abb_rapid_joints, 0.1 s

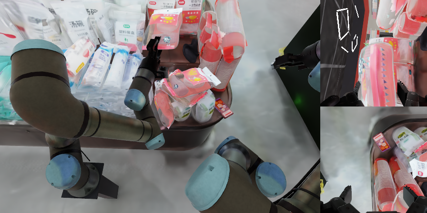R joints 45 -127 111 -95 -71 -40, 371 -440 538, 47 1 -88, 1 100 1, 87. L joints 23 -74 127 -237 -37 -93, 517 50 495, 97 -25 3, 0 -12 -99, 63. Camera -120 27 1046, 50 1 -86, 4 -100 1
T_ROB_R: MoveAbsJ [45.1,-127.3,110.9,-94.7,-70.8,-39.8], vmax, fine, tool0;
T_ROB_R: g_MoveTo 87.2;
T_ROB_L: MoveAbsJ [23.0,-73.6,126.6,-236.7,-37.4,-93.1], vmax, fine, tool0;
T_ROB_L: g_MoveTo 63.0;

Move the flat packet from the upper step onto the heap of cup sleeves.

T_ROB_L: MoveAbsJ [27.4,-81.4,131.7,-238.2,-48.6,-90.6], vmax, fine, tool0;
T_ROB_L: g_MoveTo 22.5;
